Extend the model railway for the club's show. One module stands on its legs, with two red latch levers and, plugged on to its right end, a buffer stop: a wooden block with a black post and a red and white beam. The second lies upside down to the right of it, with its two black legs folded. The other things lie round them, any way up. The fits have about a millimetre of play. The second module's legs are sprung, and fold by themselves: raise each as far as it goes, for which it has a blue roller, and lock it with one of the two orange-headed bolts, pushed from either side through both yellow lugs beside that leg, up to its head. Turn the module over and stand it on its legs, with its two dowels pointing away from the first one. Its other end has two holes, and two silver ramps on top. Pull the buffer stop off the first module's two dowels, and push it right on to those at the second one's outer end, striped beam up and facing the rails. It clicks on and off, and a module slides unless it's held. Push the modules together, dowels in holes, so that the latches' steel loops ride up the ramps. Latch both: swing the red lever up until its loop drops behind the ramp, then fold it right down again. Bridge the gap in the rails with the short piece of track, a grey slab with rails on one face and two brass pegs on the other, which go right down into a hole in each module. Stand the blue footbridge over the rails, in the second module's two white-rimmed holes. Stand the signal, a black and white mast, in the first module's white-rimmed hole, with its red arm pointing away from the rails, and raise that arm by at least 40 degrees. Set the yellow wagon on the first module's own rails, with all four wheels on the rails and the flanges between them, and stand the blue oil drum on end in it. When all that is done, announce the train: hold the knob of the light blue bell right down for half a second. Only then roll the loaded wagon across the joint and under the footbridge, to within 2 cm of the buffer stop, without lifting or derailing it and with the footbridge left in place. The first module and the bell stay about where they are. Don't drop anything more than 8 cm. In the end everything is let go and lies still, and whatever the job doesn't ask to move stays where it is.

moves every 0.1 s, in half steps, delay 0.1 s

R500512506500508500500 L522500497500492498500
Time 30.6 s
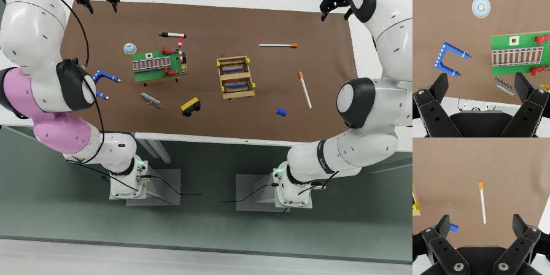C573 R629682419501600494600500505087e615629306 L407683428500600493600500509088e409630314

R499524512500516500500 L546502495498484498500
R499540520502526500494 L574502492498474496491
R498552528502532500494 L597504488496470494491
R496556530502532500495 L601506486496468492492
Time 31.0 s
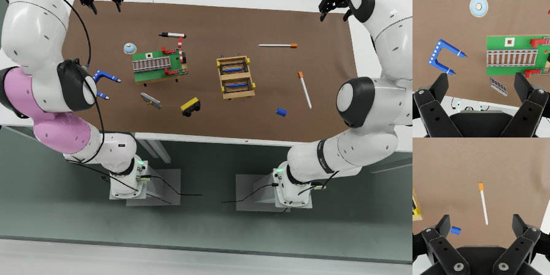C573 R629684420501600494600499498084e615629307 L413683428501600493599500517083e410630314

R496556530502534500495 L601508484494468492491
R494556530502534500495 L599510482494466492491
R492554531504536500495 L601512482494464492491
R491538523504526502500 L575510484496474494500
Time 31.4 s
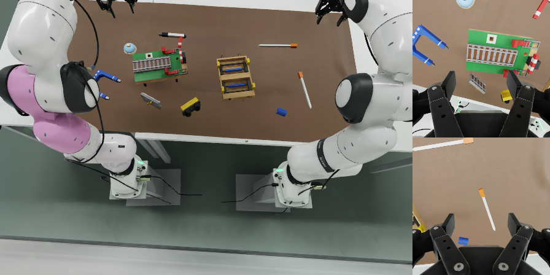C573 R629693424501600494598498481076e615630310 L427684426505600492594498533070e411630314

R489538521504526502500 L575510486496474494495
R489540523504530502500 L581512485496472492495
R488548527504534502500 L593514487498466492495
R487540521502526502500 L576514490498474494500
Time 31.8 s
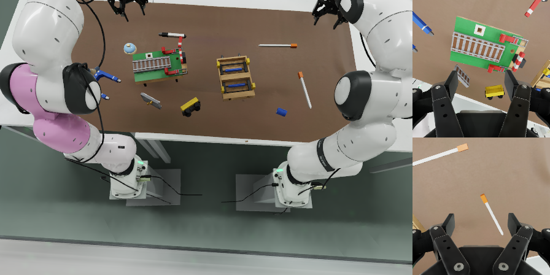C573 R630699427502600495595497468076e615630313 L439685425508599490589497546065e412630315

R487542523502526504492 L578516492498474494495
R488544527502530504492 L584516491498472492495
R486548531504534504492 L596518491497466490495
R487540525504526504500 L576516492498474492500
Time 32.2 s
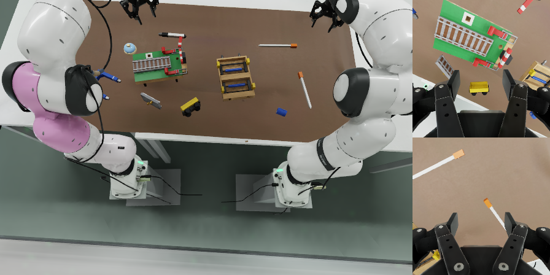C573 R629705430502600495589496455068e616631316 L450686423512599490582496558060e414630315

R487542525502526504494 L578518490498474494488
R485544525502530504494 L582518489498472492488
R486548529504534502495 L594522489498466492488
R487538525504526502500 L576518490498474494500
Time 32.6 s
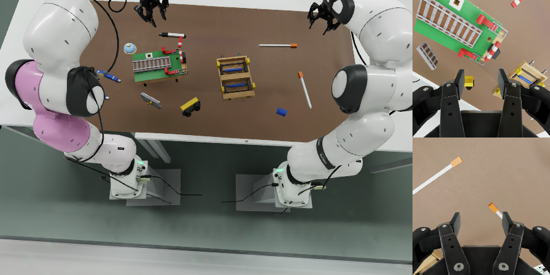C573 R629711434502600495582496443062e616633319 L461689422515598490573496568048e415630315

R487540525504528502500 L577520488498474494494
R489542525504530504500 L584522489498472492494
R490548527504534504500 L594526489497466490494
R489540523502526504500 L576522490498474492500
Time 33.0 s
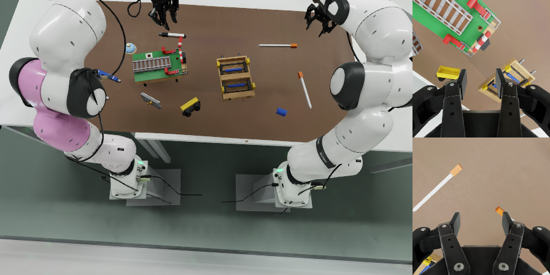C573 R629717437502600496574496432062e616634322 L473691421518598491563495578042e416630315

R489542525502528504492 L575524488498474492494
R490544527504530502492 L579526487498472492494
R490546531504534502492 L591530487496466492494
R489538525504526502500 L573524488496474494500
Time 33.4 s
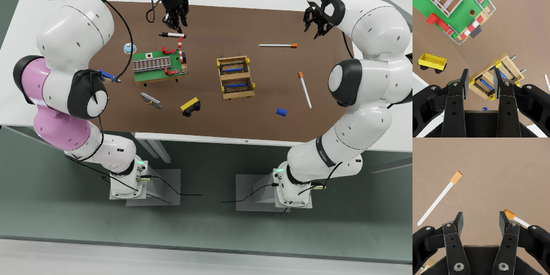C573 R628724440502600497564496423054e616636325 L484694420522597493551495586036e418630316

R489540525504528504494 L575528488496474492495
R490542529504530504494 L580530489498472492495
R490546531504534504495 L590536489498468492495
R491538525502526502500 L571530488498476492500
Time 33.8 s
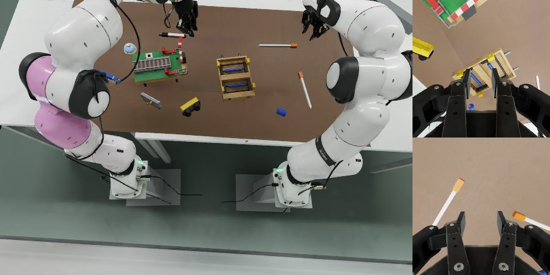C573 R628730443502600498552497415048e616637328 L495698419524597495539495592031e419631318

R492540527502528502500 L573534488496476492500
R490542531504530502500 L574536490496472492500
R490544537504534502500 L584542489496468492500
R492536533504528504500 L567534488498476494500
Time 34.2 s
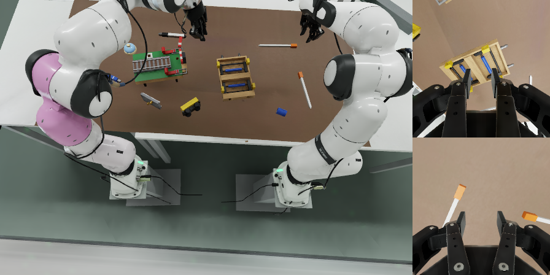C573 R628736445502600498540497409048e616639332 L505703418527596497527496596030e421632320

R492538533504528504500 L567540488498478494500
R492538537504530502500 L568546492498476494500
R492542541504534502500 L574554492498472496500
R492534537504526502500 L558544493498478498500
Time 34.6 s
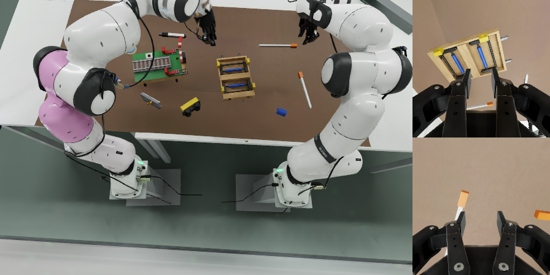C573 R627742448502600498527498404048e616642335 L516709417531595498515497599030e423633322

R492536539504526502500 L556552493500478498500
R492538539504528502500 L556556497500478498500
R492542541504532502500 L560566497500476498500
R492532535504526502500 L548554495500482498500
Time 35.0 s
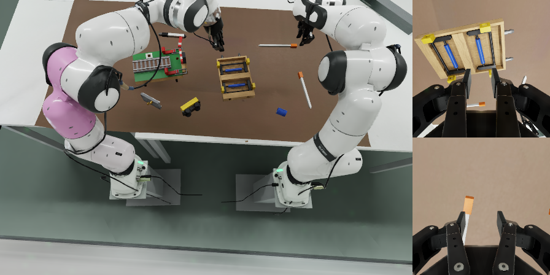C573 R627748451503600499514498401048e615644339 L525717416532595500504499600030e426635326

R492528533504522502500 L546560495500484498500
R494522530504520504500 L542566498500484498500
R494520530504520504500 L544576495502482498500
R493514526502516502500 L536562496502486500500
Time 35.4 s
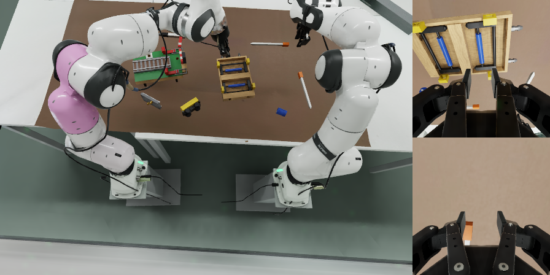C573 R627753454503600499504499400048e615647342 L532726415534594502496500600030e429637330

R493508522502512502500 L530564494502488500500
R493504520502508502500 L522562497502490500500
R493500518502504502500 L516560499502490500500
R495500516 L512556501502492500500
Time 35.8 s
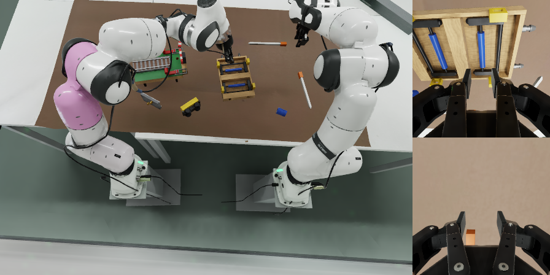C573 R627755455503600499500499400048e614648343 L537736414534594503490501600030e432640334

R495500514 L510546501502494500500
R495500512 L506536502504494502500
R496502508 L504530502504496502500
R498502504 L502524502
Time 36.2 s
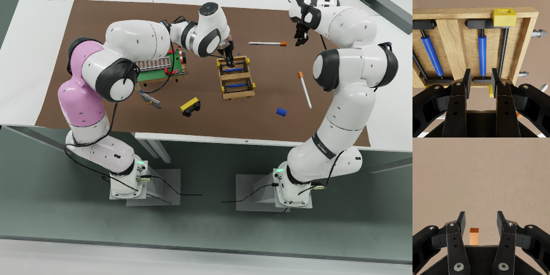C573 R626754456502600500499500400048e614649344 L539743414534594503488501599030e433642337

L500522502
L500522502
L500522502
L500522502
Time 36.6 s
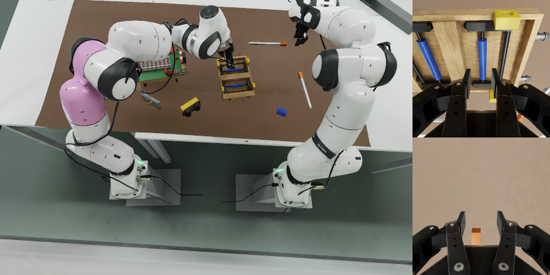C573 R626755457502600500499500400048e614649344 L539746414534594503488501599030e434643338

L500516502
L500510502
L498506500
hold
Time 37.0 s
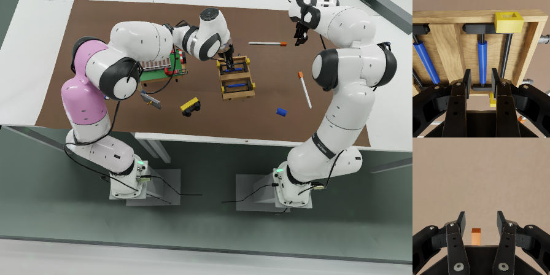C573 R626755457502600500499500400048e614649344 L539749414534594503488501599030e435644339

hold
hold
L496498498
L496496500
